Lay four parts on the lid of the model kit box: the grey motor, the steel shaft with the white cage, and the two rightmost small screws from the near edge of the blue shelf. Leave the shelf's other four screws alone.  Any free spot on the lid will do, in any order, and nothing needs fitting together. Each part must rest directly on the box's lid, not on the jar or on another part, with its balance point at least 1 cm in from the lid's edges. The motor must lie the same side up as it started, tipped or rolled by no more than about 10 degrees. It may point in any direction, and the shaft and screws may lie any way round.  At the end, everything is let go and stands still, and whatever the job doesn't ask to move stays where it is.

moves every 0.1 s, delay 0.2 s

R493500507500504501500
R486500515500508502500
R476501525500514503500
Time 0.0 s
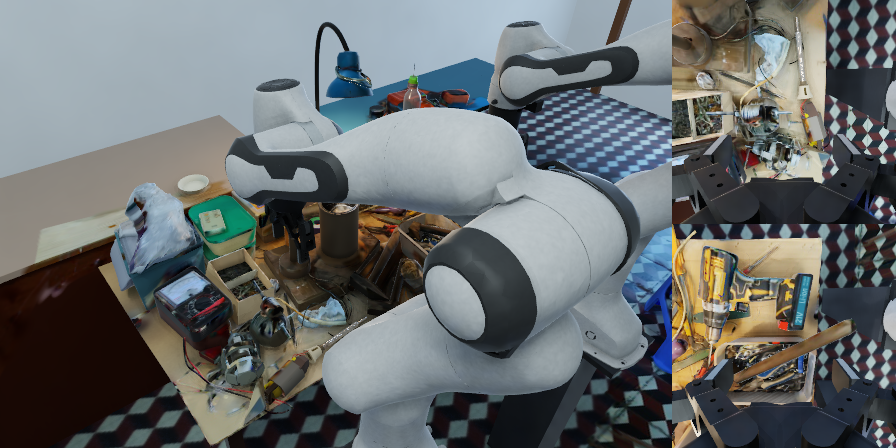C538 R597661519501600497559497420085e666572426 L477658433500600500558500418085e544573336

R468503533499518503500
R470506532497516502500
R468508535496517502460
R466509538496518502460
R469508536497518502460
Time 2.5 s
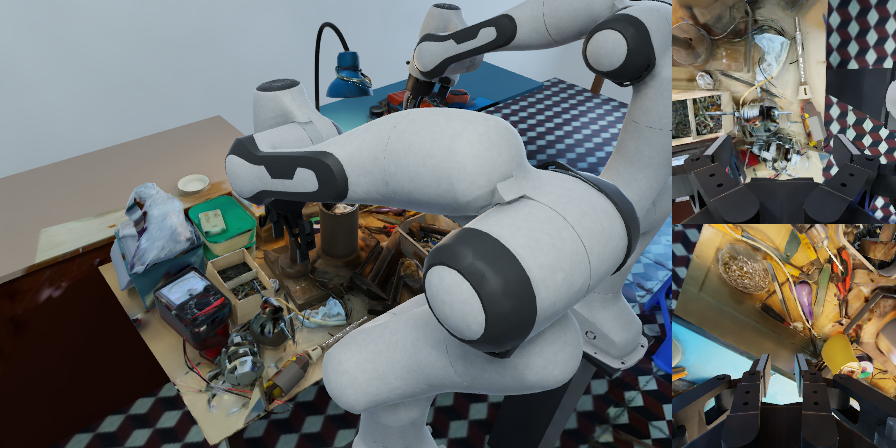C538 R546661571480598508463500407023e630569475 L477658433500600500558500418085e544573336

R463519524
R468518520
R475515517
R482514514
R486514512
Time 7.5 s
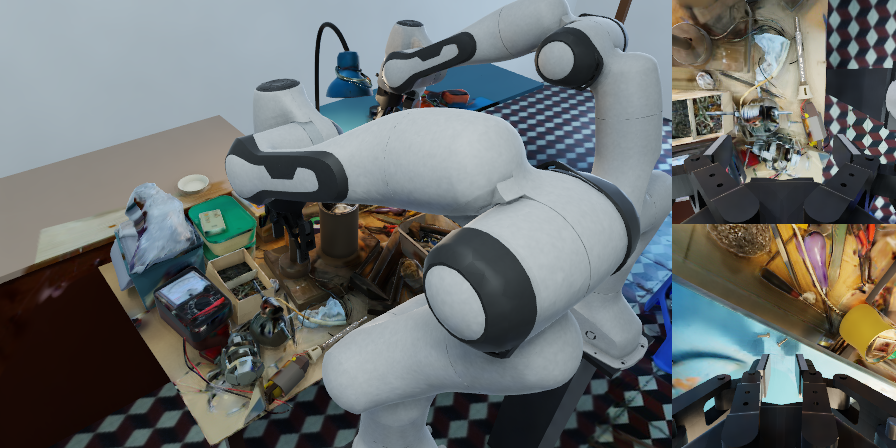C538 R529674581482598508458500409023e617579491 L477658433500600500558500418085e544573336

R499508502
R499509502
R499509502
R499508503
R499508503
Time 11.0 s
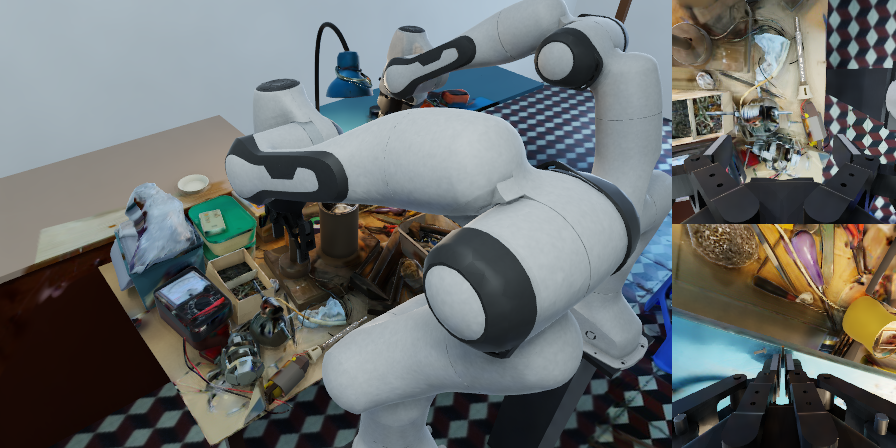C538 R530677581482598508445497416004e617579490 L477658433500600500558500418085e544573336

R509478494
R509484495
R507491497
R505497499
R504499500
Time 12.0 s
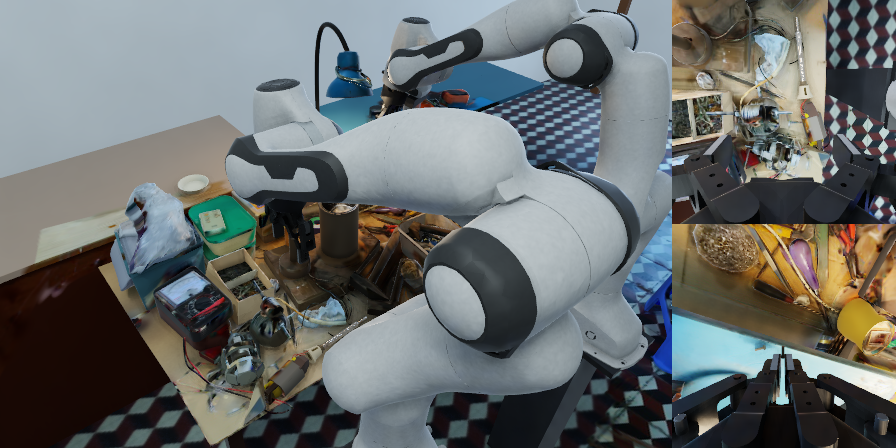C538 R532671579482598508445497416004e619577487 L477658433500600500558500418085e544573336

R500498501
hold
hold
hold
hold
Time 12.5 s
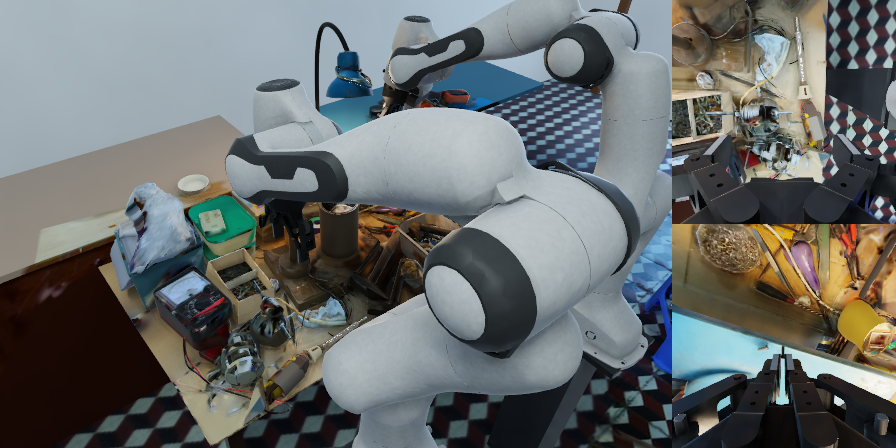C538 R533670579482598508446497416004e619576487 L477658433500600500558500418085e544573336

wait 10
R496499489502498502496
R494497477504496504496
R488496465506493507496
R486496455508492508496
R488495451509492508496
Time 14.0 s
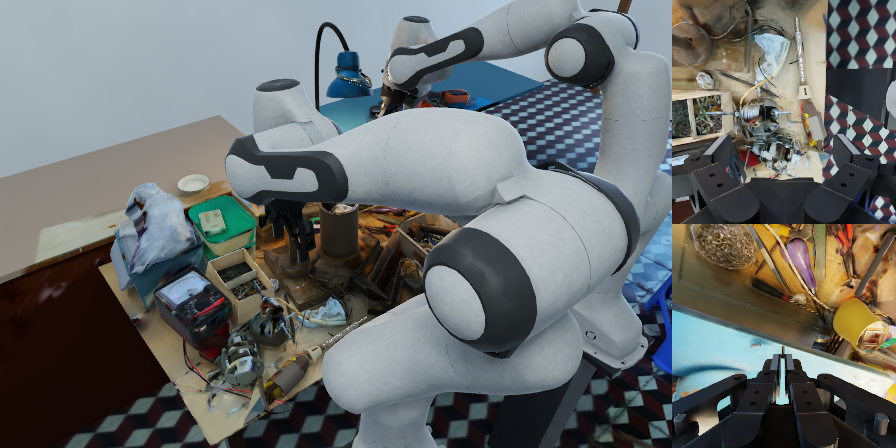C538 R530670577480598508448497415004e620576486 L477658433500600500558500418085e544573336

R484496452507494506496
R480498454505496504496
R475499458504498503496
R481500471503500502496
R478502475503501501496
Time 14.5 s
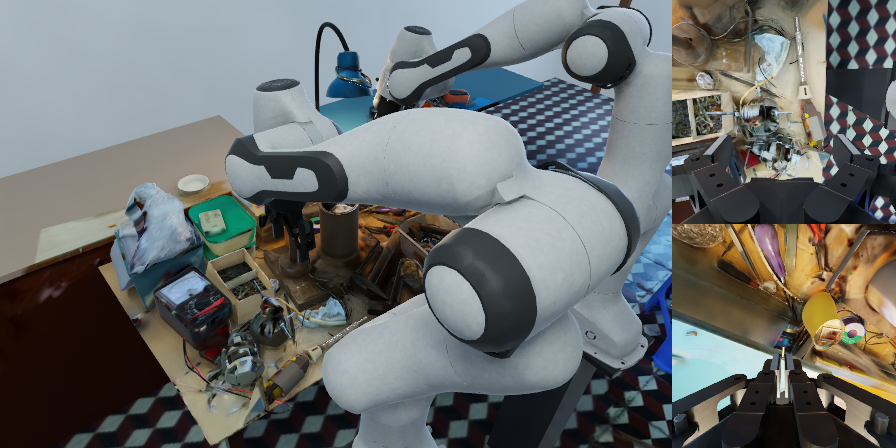C538 R522669562472595511457498410004e622572479 L477658433500600500558500418085e544573336

R475503478503502501496
R468504477503502501496
R473505483503502501496
R467507484503501500496
R463509487504501500496
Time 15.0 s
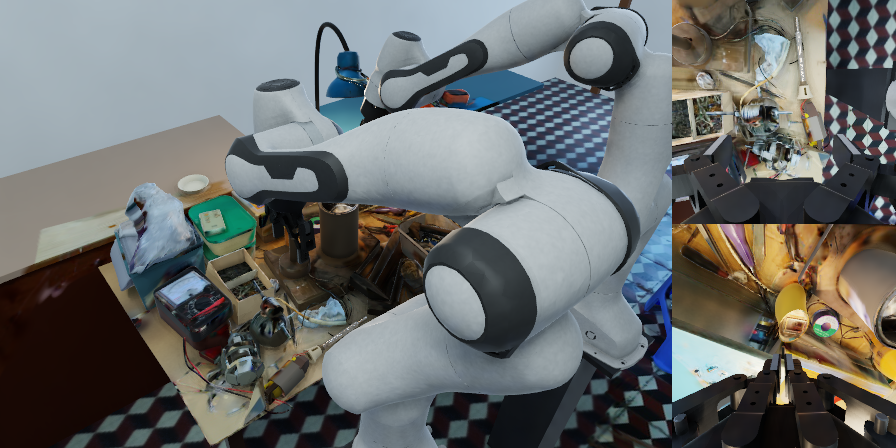C538 R512669551470595511458497409004e620572477 L477658433500600500558500418085e544573336

R456510486504501500496
R462510490503501501496
R459513492
R457516494503500501496
R452518495503500500496
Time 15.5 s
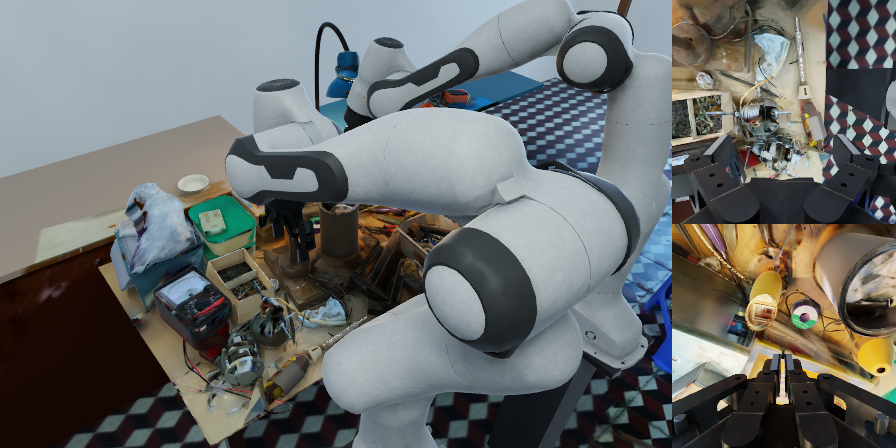C538 R501670543470595511459497409004e615574477 L477658433500600500558500418085e544573336

R460515497
R458519500502499499496
R457522503502499498496
R454525505502498497496
R462521505502499497496
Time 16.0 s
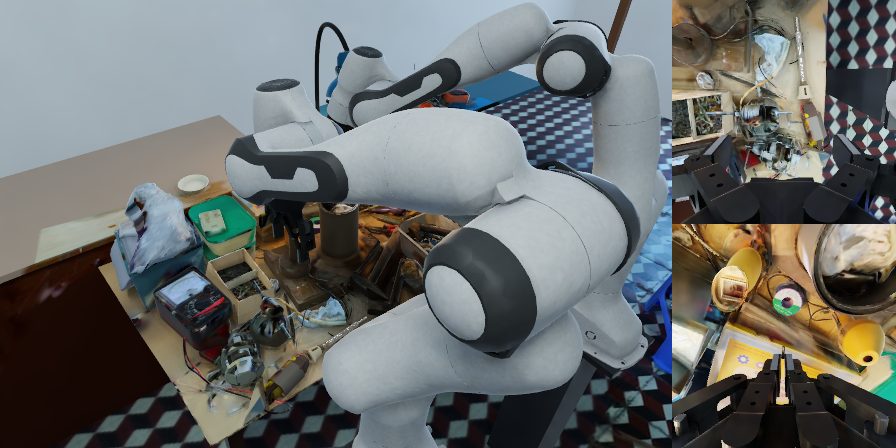C538 R489674539469595510461497408004e607580481 L477658433500600500558500418085e544573336

R460524507502499497496
R459526509502499497496
R457527510502498496496
R464523509503499497496
R467524509503499497496
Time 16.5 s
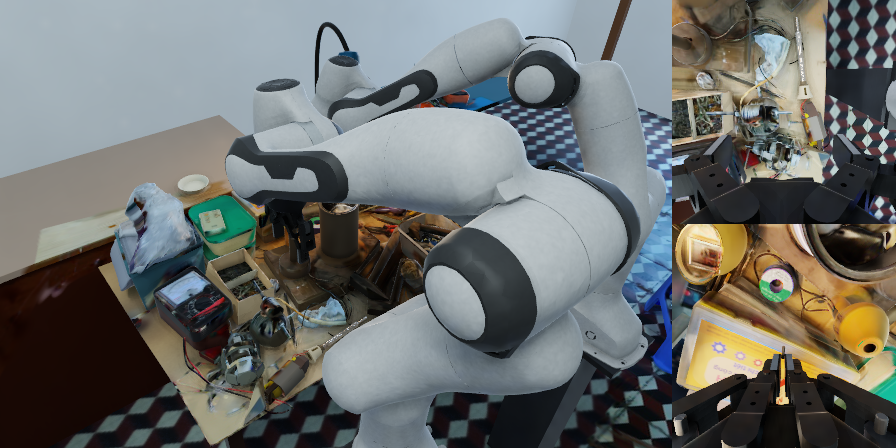C538 R476681539471595507465496407004e597589486 L477658433500600500558500418085e544573336

R472523509504500498496
R476522509504500498496
R479520508504500498496
R484515507504500498496
R487513506505500498496
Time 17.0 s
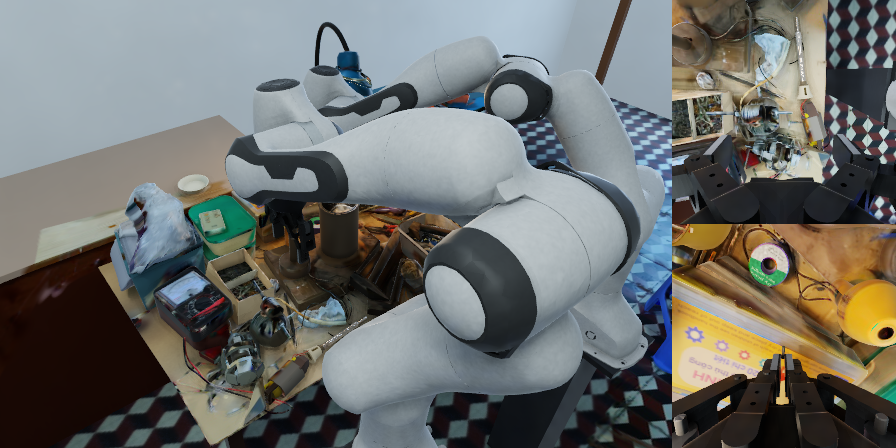C538 R468688540472596505466495406004e590598489 L477658433500600500558500418085e544573336

R489512505505500498496
R491512505505500498496
R491513504505500498496
R492513504505500498496
R492513504505500498496
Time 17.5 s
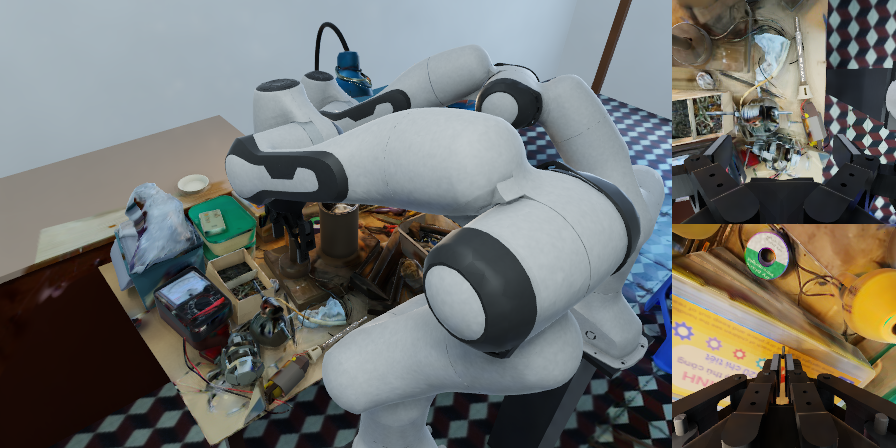C538 R465692541473596504466495406004e587604491 L477658433500600500558500418085e544573336

R493511504505500498496
R493509504506500498496
R494507504506500498496
R494506503506500498496
R495505503505500499496
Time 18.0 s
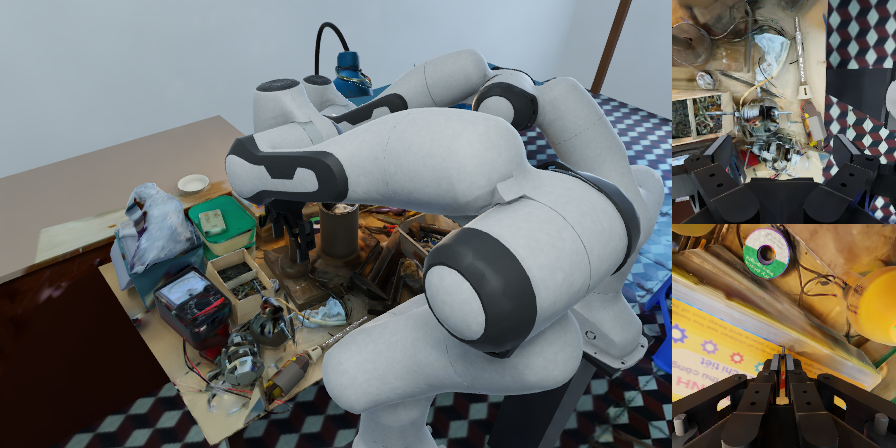C538 R464695542473596504466495406004e586606491 L477658433500600500558500418085e544573336

R495505503505500499496
R495504503505500499496
R495504503505500499496
R495504502504500499496
R495503501503501500496
R497502501
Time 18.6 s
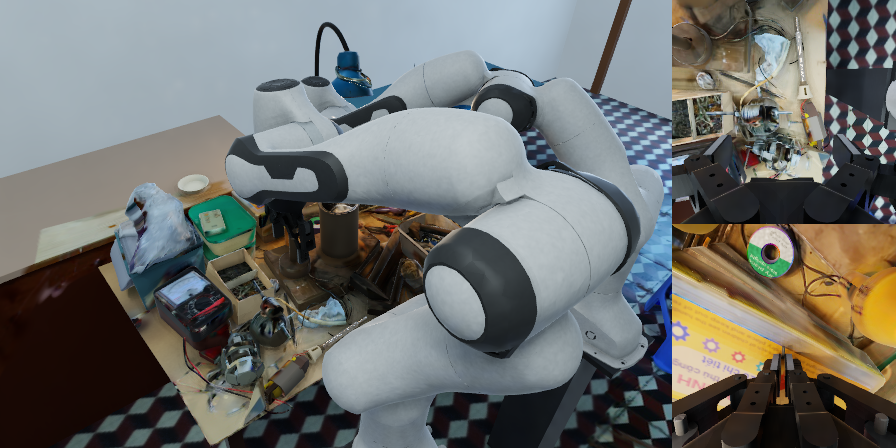C538 R463695542474596506467497406004e585606490 L477658433500600500558500418085e544573336

R498501502
R500500503
R501499502
hold
hold
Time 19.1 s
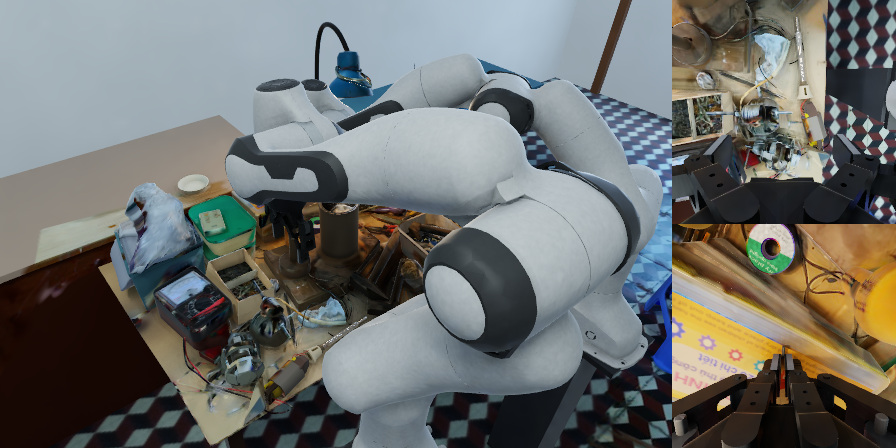C538 R462696542474596509467500406004e584607490 L477658433500600500558500418085e544573336

hold
hold
R501500499500500500519
R501500499500500500519
R501500499499500500519
R501500499499500499508
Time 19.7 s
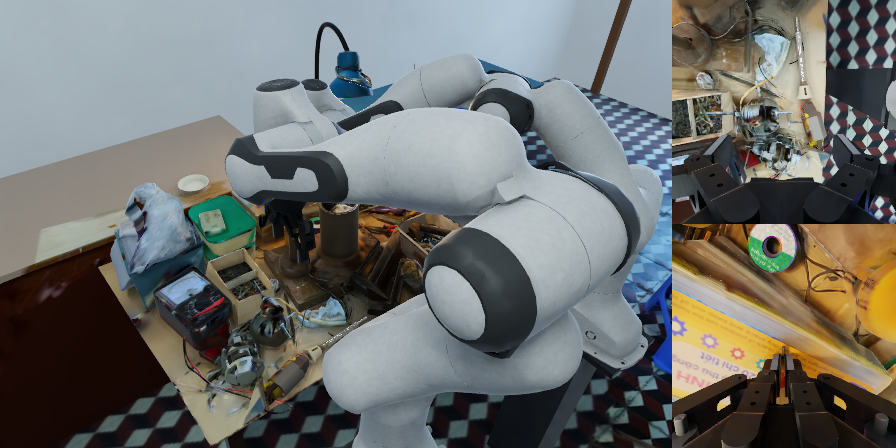C538 R462696543474596509466500406009e584607490 L477658433500600500558500418085e544573336

R502498499
R502496499
R504491498
R505486498
R517468495500501500500
R529450493
R543448490500503501500
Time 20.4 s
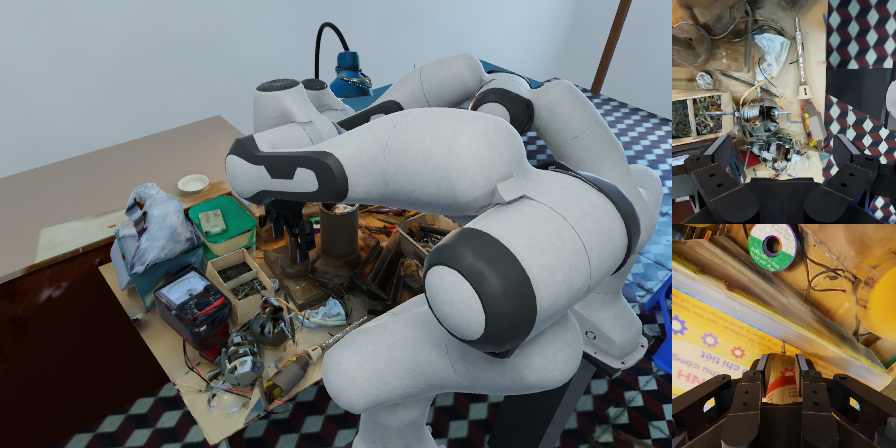C538 R462696543474596509466500406023e584607490 L477658433500600500558500418085e544573336

R554452488500503501500
R561462485499504502500
R551478484498503501500
R551484485498504502500
R550486488498504502500
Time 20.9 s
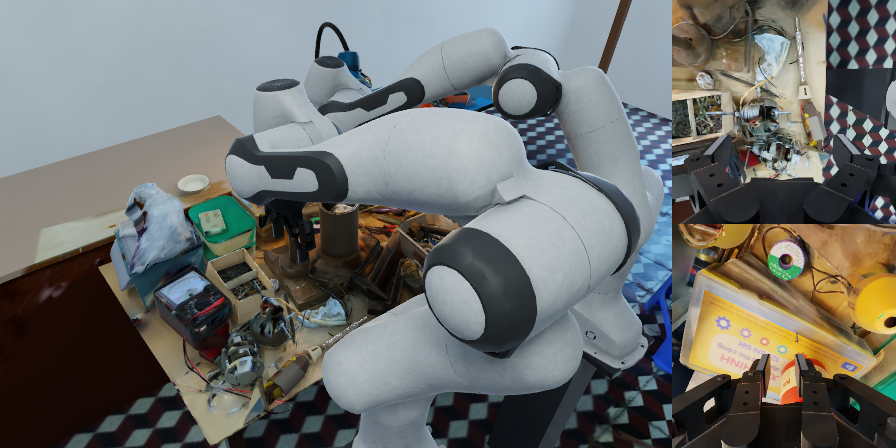C538 R470681544471595513464502407023e592594486 L477658433500600500558500418085e544573336

R553484491498504503500
R544486492498503503500
R547485497498502502500
R548486500
R552486504498500500500
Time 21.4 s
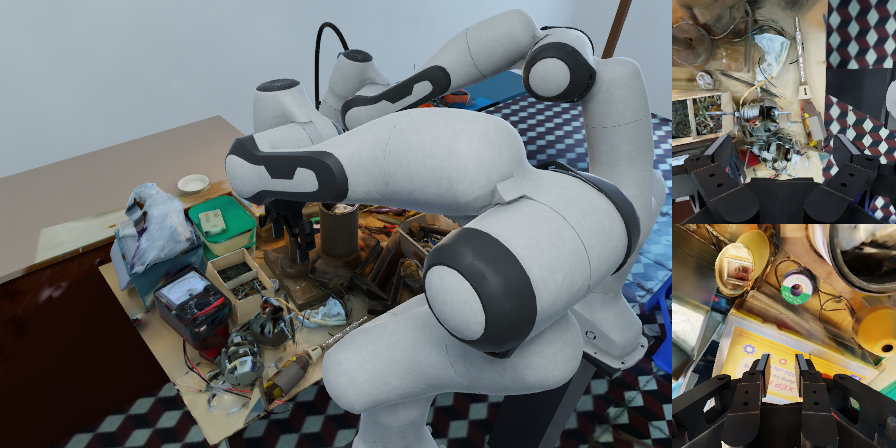C538 R485676543470594515459501409023e603582482 L477658433500600500558500418085e544573336

R542489503
R543490506
R543492508
R546493512
R538494509
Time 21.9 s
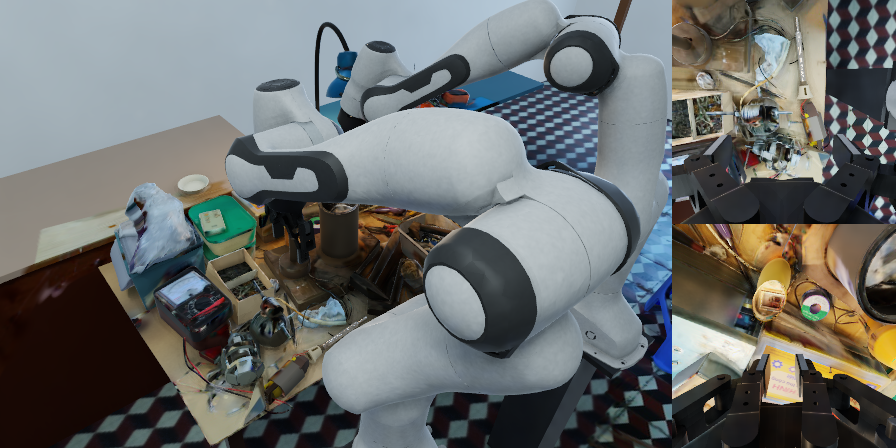C538 R500672548471594515456501410023e612576479 L477658433500600500558500418085e544573336

R540494511499499501500
R541493511
R546493514
R538493510
R540493511499500501500
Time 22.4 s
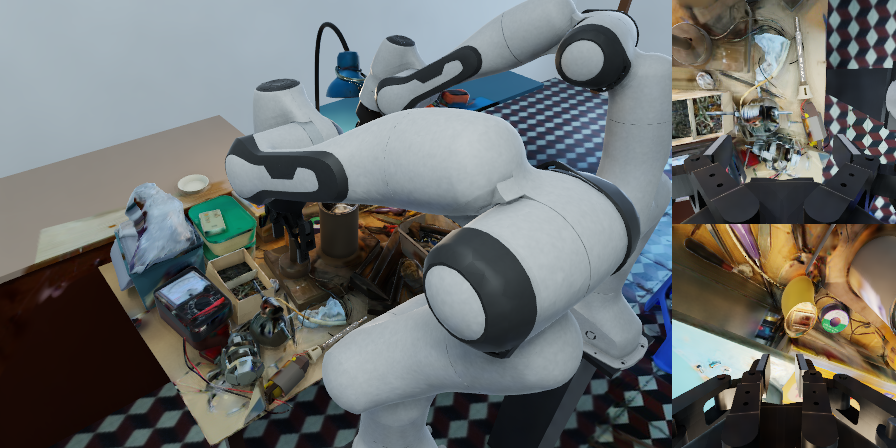C538 R511671555471594515456501410023e617574478 L477658433500600500558500418085e544573336

R541492511
R545493513
R538493509
R539494511498502500500
R537494512497504499500
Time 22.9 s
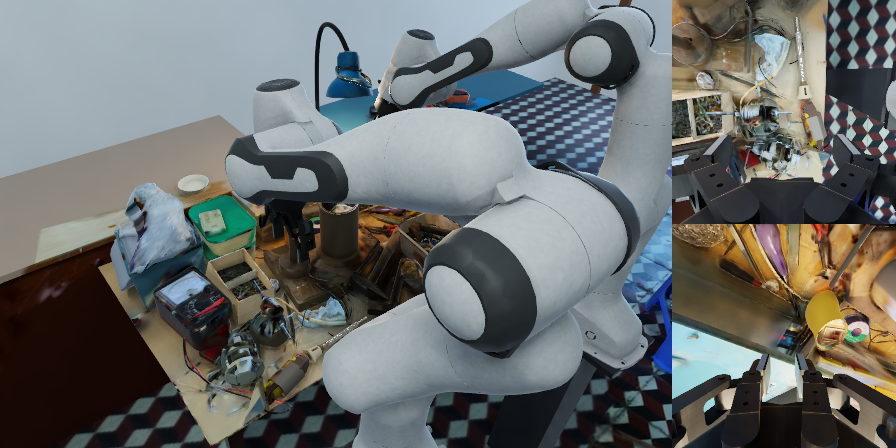C538 R523670563471594515455500411023e622572477 L477658433500600500558500418085e544573336

R533495510497505499500
R527496510495511497500
R519497508494517496500
R511498508493522495500
R504498510493524495500
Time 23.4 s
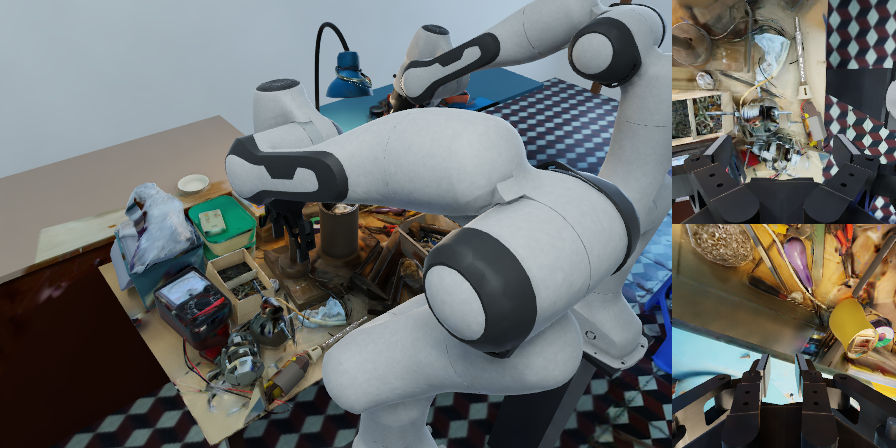C538 R535669571473595517449501414023e625571477 L477658433500600500558500418085e544573336

R500500513493524494500
R497504516493523494500
R496506514494517495500
R495507514495515496500
R496506513495513496500
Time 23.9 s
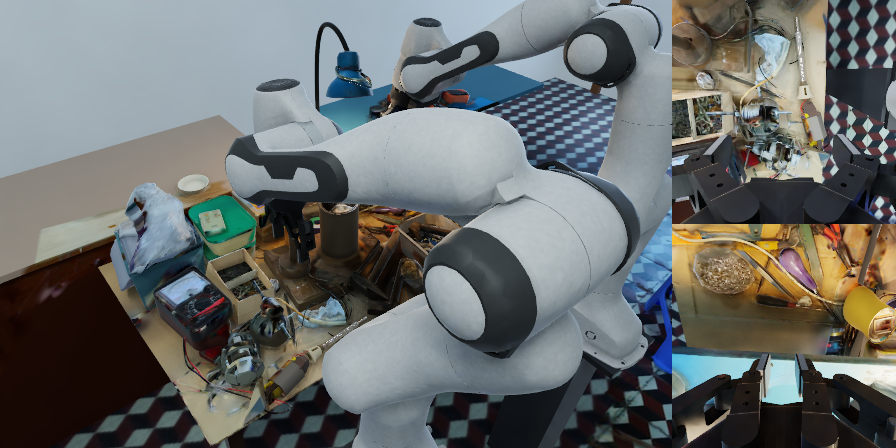C538 R538668574484597517424498435023e624572479 L477658433500600500558500418085e544573336

R497505512495514495500
R498503509496511496500
R497502509496511496500
R498503509496511496500
R498502507497509496500
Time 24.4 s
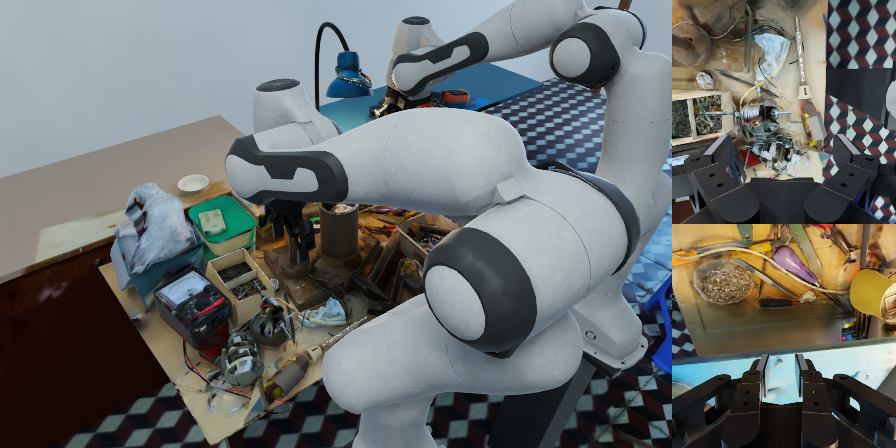C538 R537670578489598515414498449023e620575484 L477658433500600500558500418085e544573336

R498502505498505496500
R498501503498502497500
R499501501498501497500
hold
hold
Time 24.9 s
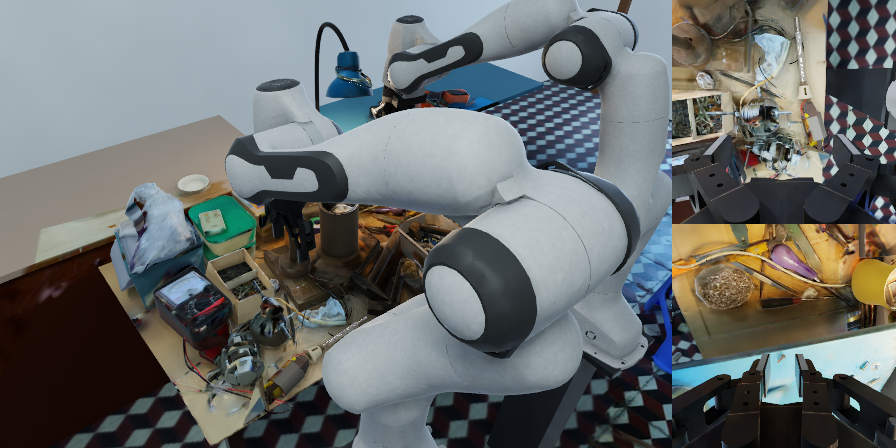C538 R537670580492599513410499457023e618576485 L477658433500600500558500418085e544573336

hold
hold
hold
hold
hold
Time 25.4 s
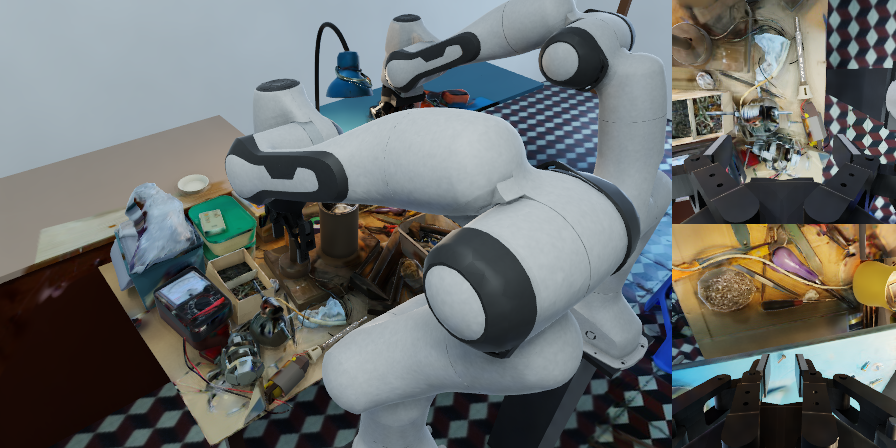C538 R537670580494599512410500457023e617577486 L477658433500600500558500418085e544573336

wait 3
R499504502
R498509504
R497511506
R496513507
R496513508
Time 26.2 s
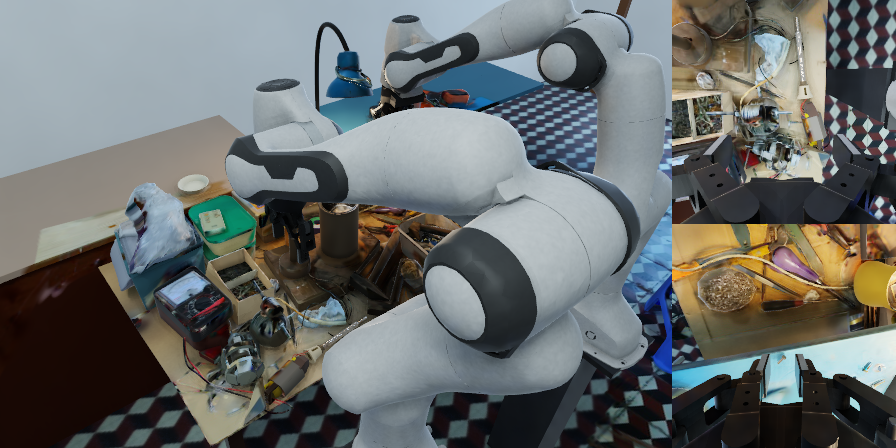C538 R537671580495599512409500458023e616578487 L477658433500600500558500418085e544573336

R496510507
R496508506
R496506506
R496505505502499502500
R497504505502499502500e494501497
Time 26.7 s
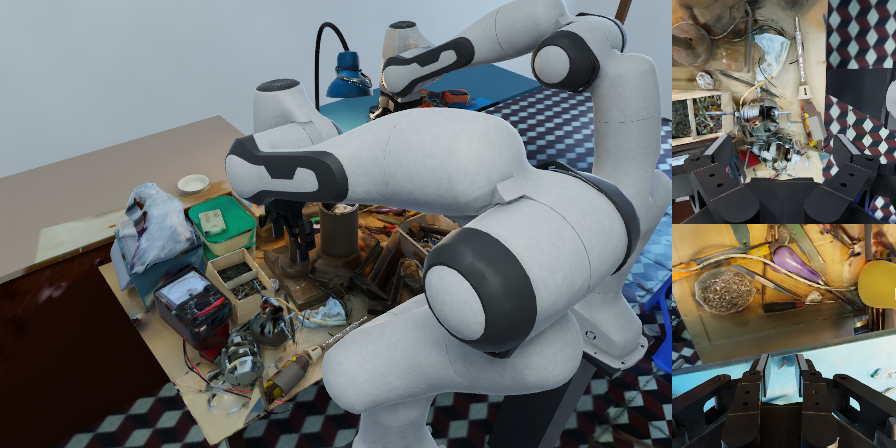C538 R536675581496599511409501458023e614579488 L477658433500600500558500418085e544573336

R497504505502499502500e494501496
R496503503
R494504501500499503500
R494504500500499504500
R495504501500499504500
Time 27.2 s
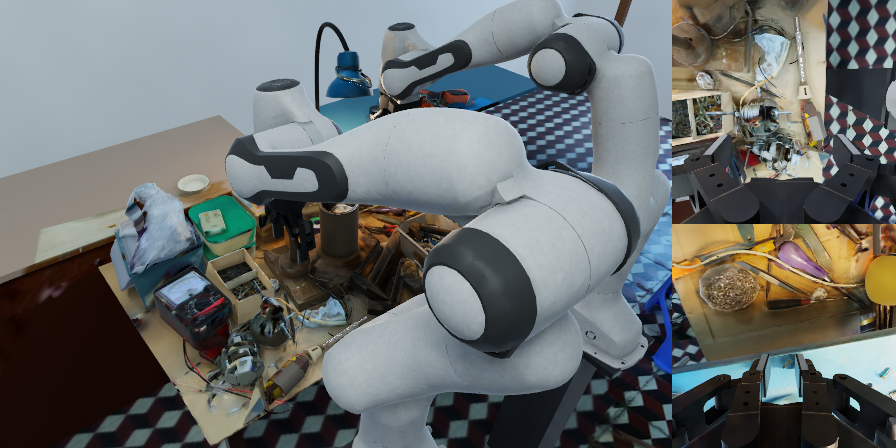C538 R537676583498599513409503458023e613580488 L477658433500600500558500418085e544573336

R495504501500499504500
R495504500499499504500
R495504500499499504500
R495504500499499504500
R496504500500499504500
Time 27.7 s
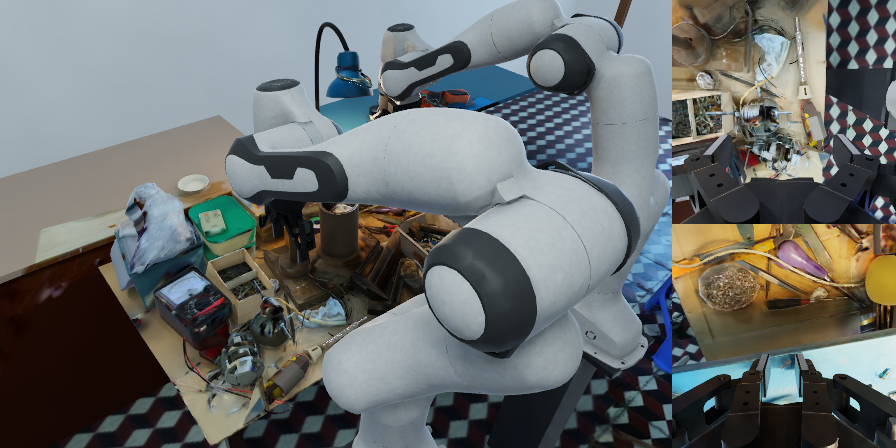C538 R537677583497599513409503458023e613580488 L477658433500600500558500418085e544573336

R499503500
R500502499
R502501497
R502501497
R502501497e498499496
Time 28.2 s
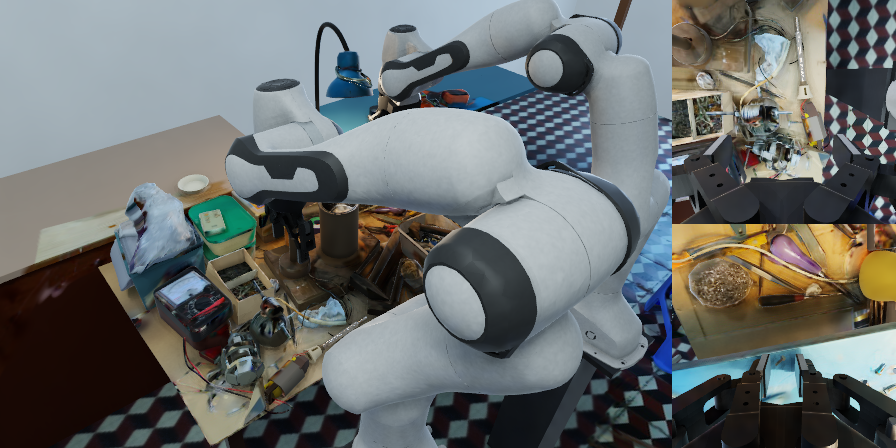C538 R535677583494599513409500457023e612580488 L477658433500600500558500418085e544573336

R502501497
R502501497
R502501497
R502501497
R502501497
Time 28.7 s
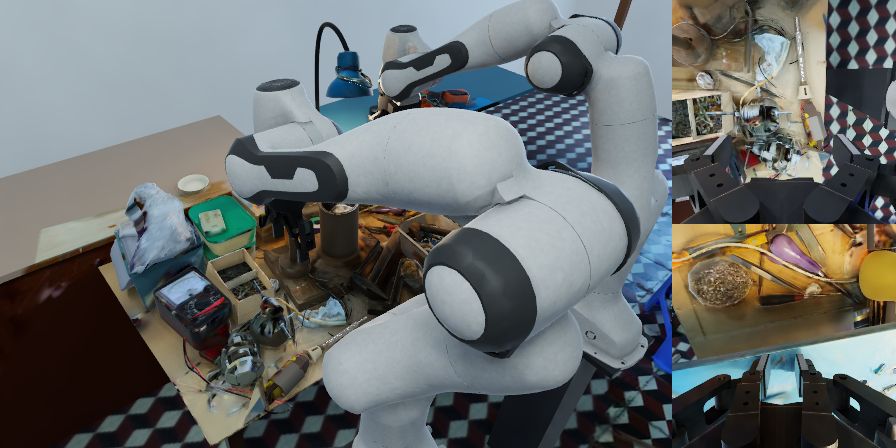C538 R535677583494599513410500457023e612580487 L477658433500600500558500418085e544573336

R502501497
R501501498499500500477
R500502499499500500477
R500502499499500499478
R502502499499500499493
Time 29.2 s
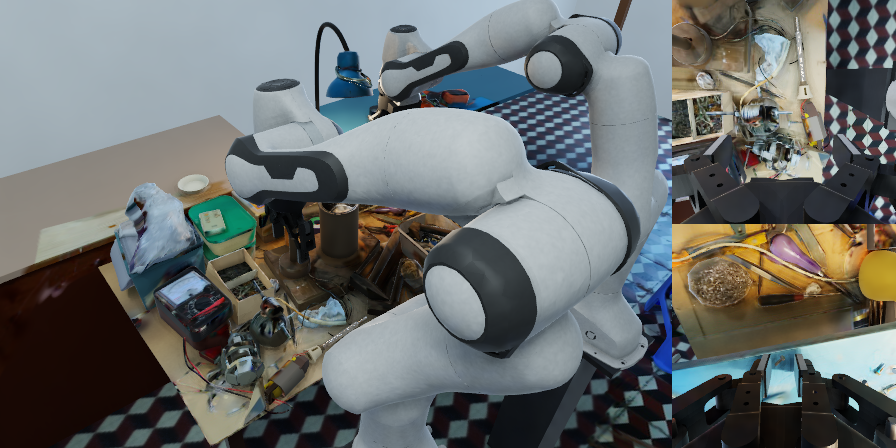C538 R535677583493599513410500457021e612580487 L477658433500600500558500418085e544573336

R501502499
R501502499
R501502499
R501502499
R501500499
R501498499
R502493498e497498494
R503489496e499497492
R504481493
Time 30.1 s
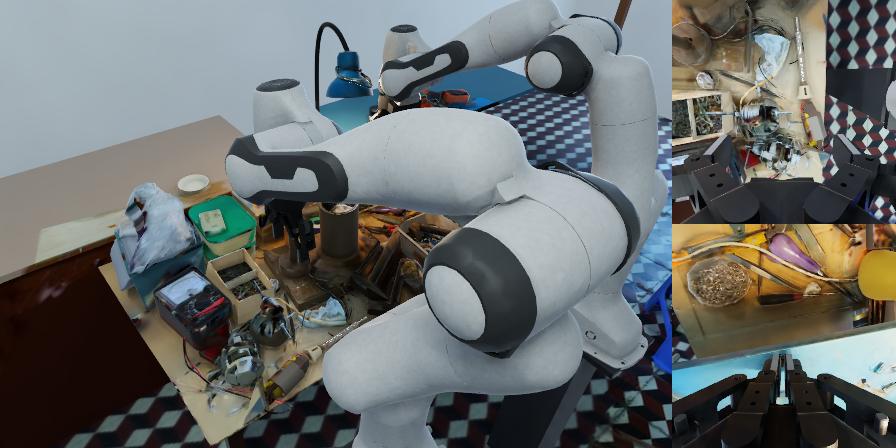C538 R535677583493599513410499457004e612580487 L477658433500600500558500418085e544573336

R504474490
R503475490
R504477492
R504482494
R504487495
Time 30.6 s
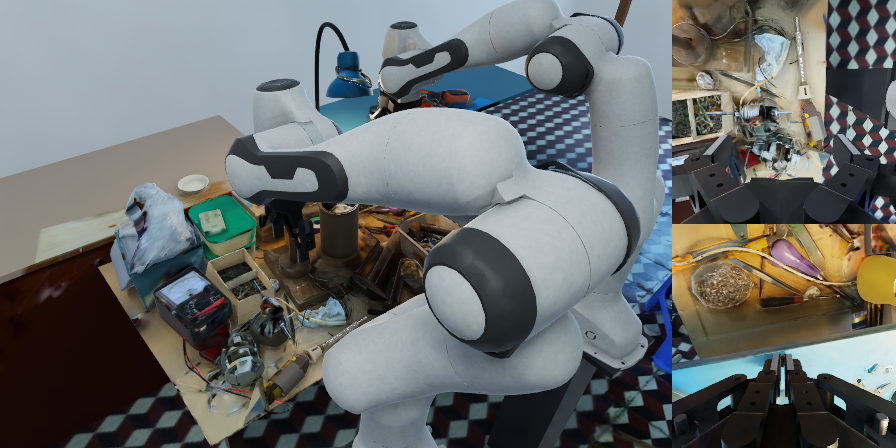C538 R535675582494599512410500457004e611579485 L477658433500600500558500418085e544573336

R504490495
R503491496
R503492497
R502495498
R501498499
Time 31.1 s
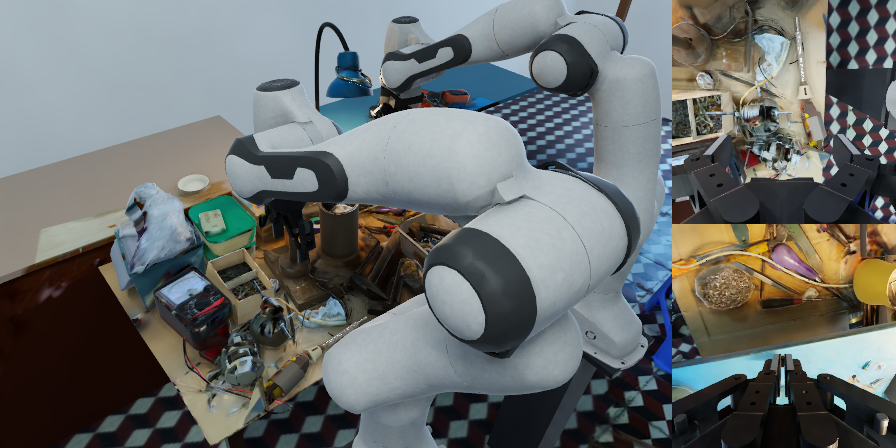C538 R536671581494599512410500457004e613578484 L477658433500600500558500418085e544573336

R501501499
R500503500
R500502501
R499501502
R499500502
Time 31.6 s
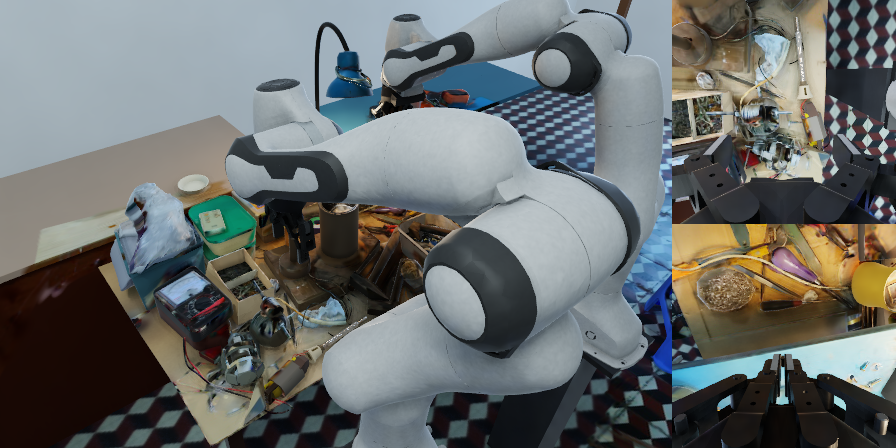C538 R537670580494599511410499457004e613577483 L477658433500600500558500418085e544573336

R499500502
R499500502
R499500502
R499500502
R499500502
R499500502
R499500502
R499500502
R499500502
R499500502
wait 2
R499500498501496501496
R498499494502491502496
R497499487504484503496
R498499480504478504496
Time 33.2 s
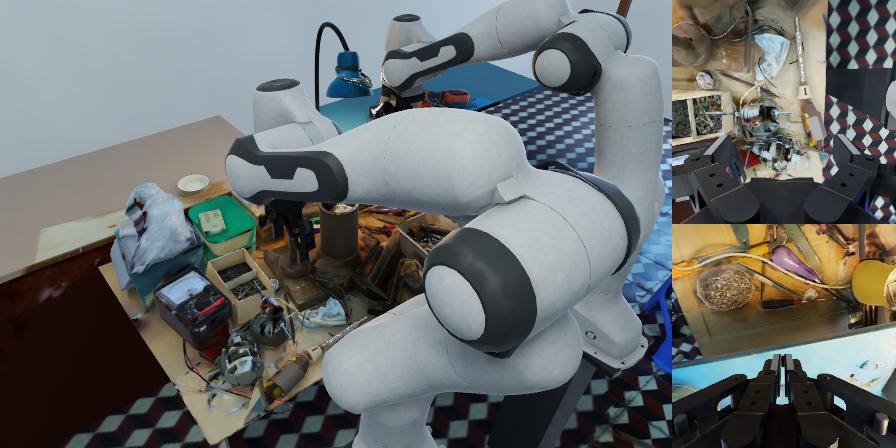C538 R536670581493599513410500457004e614577483 L477658433500600500558500418085e544573336

R500497473504474505496
R501495468504472506496
R502493466504471507496
R502493465503471507496
R499494465503471507496
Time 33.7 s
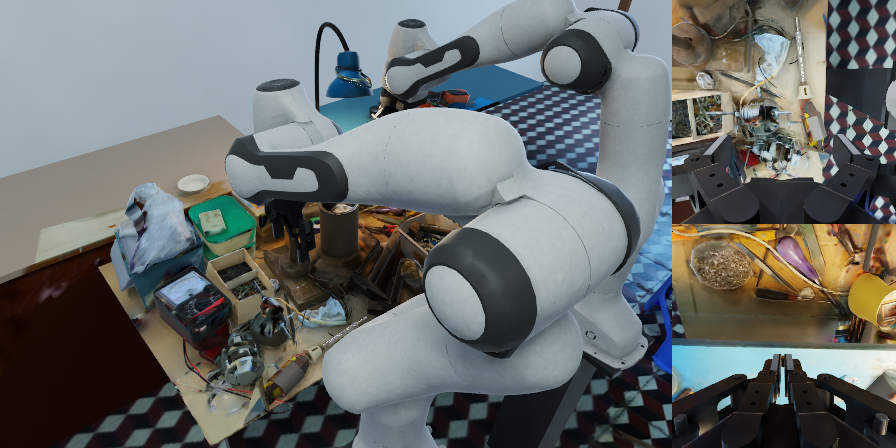C538 R533670578487598517422501438004e616575481 L477658433500600500558500418085e544573336

R495495465503471507496
R484497464502478507496
R476499463501484506496
R471500464501489505496
R466501465500492504496
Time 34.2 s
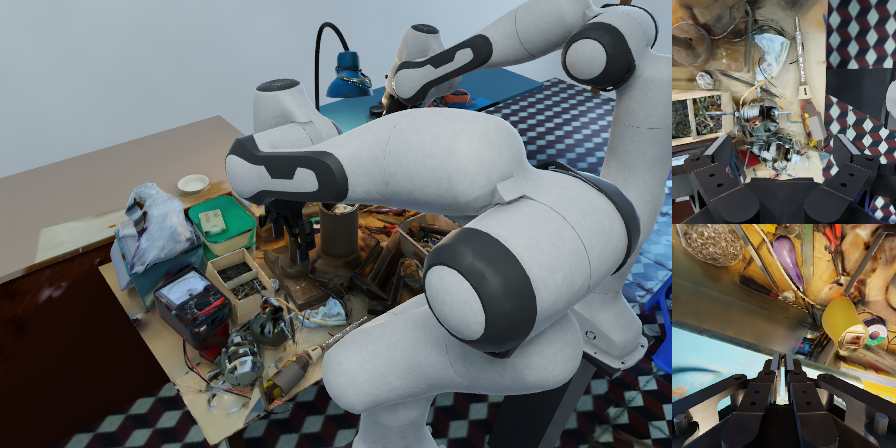C538 R529669567475595516449501414004e621571475 L477658433500600500558500418085e544573336

R463502467499494503496
R461503469499496502496
R469504478
R466506481
R463507484
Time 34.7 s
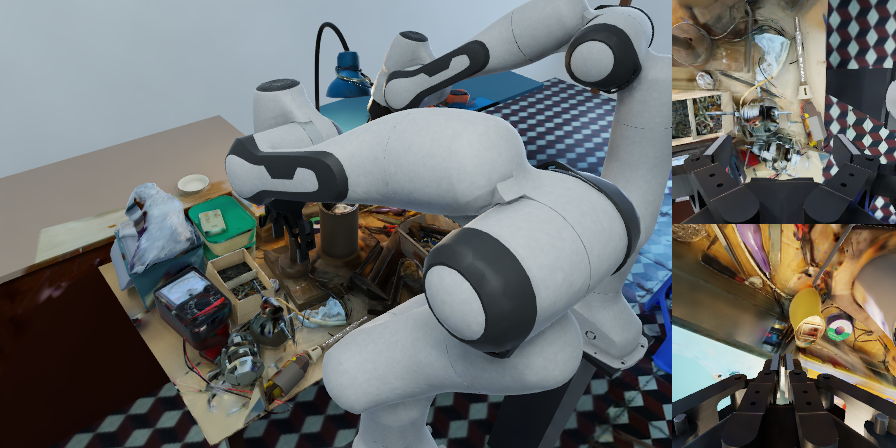C538 R517669554471594515457501410004e620571473 L477658433500600500558500418085e544573336

R457508483
R462508487
R459510488500499501496
R457512490
R453514491
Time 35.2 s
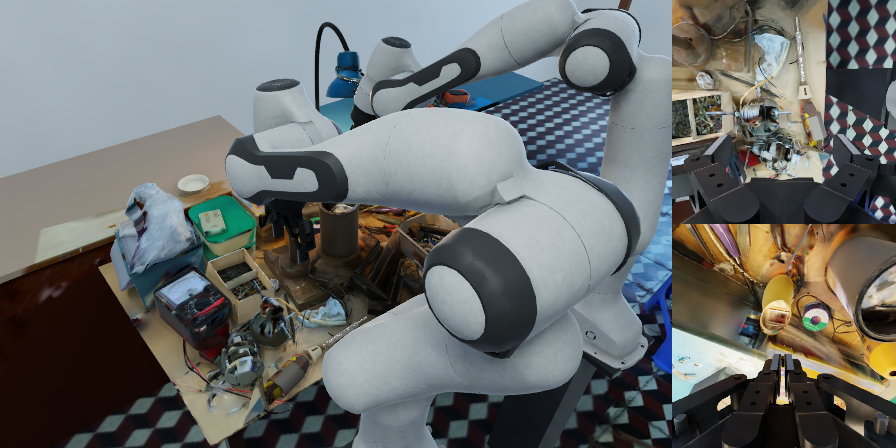C538 R506669545470594514457500410004e615573473 L477658433500600500558500418085e544573336

R460513494
R457517499500497500496
R456520505500495500496
R452523508499494500496
R460521509499495500496
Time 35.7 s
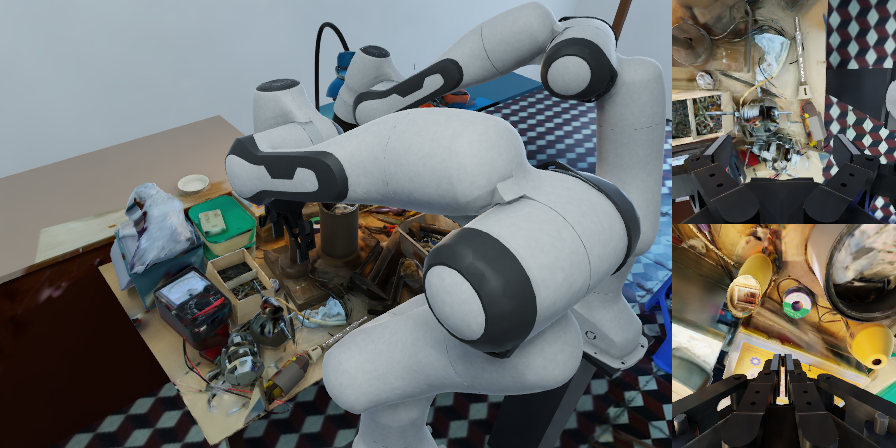C538 R493673541469594514459500409004e607577475 L477658433500600500558500418085e544573336

R460524512499494500496
R460526515499492499496
R458527518499491499496
R464523516498493499496
R467524515498494500496
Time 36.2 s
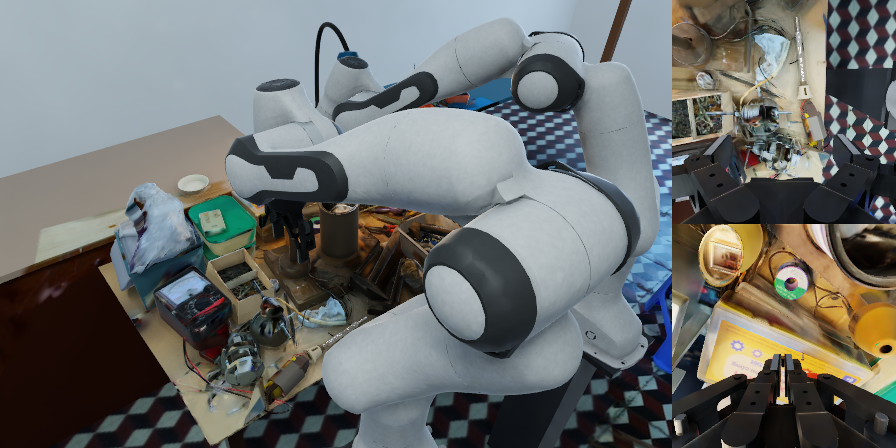C538 R480680543468594514463501407004e597586479 L477658433500600500558500418085e544573336

R472523514498494500496
R476522512497494500496
R479519511497495500496
R484514509497496500496
R487512508497497500496
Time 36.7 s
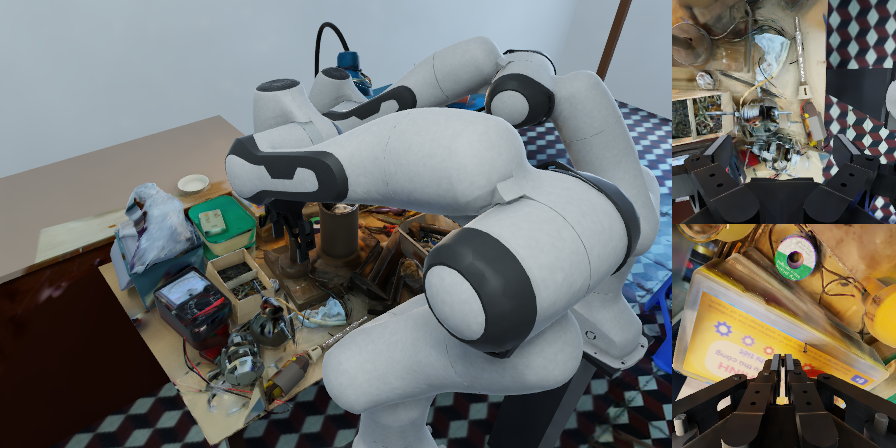C538 R470688546468594513468502405004e589596483 L477658433500600500558500418085e544573336

R490512506497497500496
R492511505497497500496
R493512504497497500496
R494510504497497500496
R494510504497497500496
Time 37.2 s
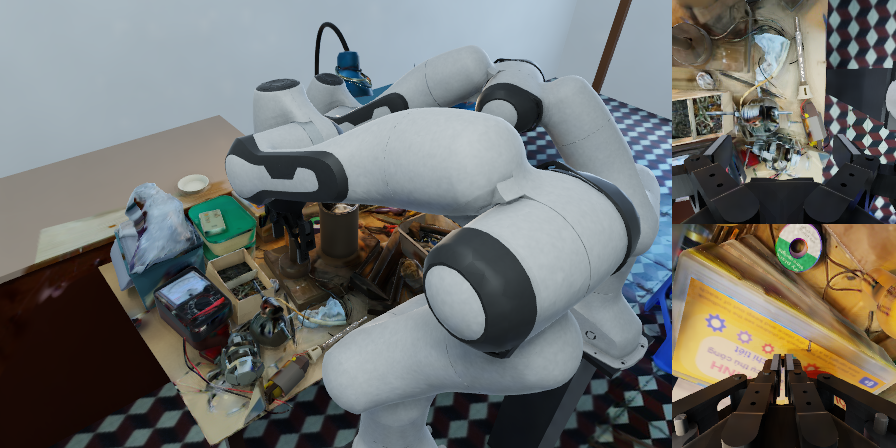C538 R467692548468594513469502405004e586601485 L477658433500600500558500418085e544573336

R495510504497498500496
R495509504497498500496
R496508504497498501496
R496506504497498501496
R496504503497498501496
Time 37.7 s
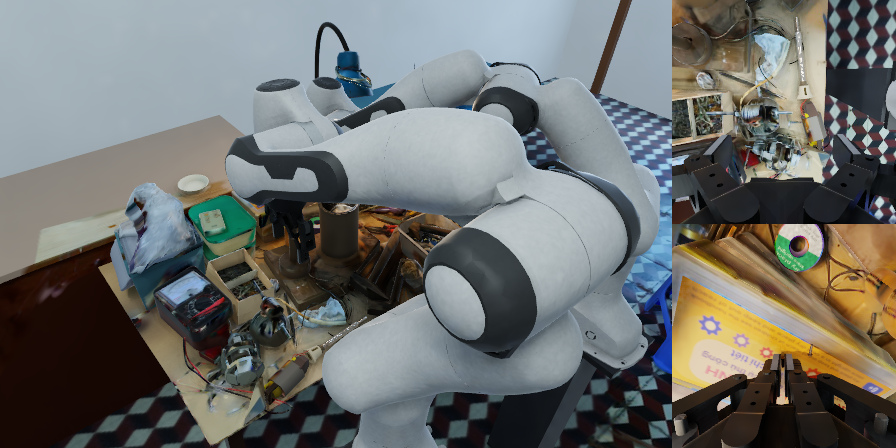C538 R466694548468594512470502405004e585603486 L477658433500600500558500418085e544573336

R496503503497498501496
R496502503497498501496
R496503503497498501496
R497503503497498501496
R498503503
